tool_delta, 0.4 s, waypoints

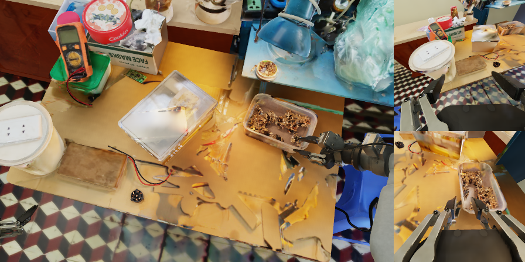R 290 894 322, -57 71 41, 49 -11 87, 37. L -419 796 163, 37 58 73, 88 4 -48, 100. Camera 992, 0 93 38, 100 0 0

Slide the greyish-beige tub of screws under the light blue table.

R492496555501501498494
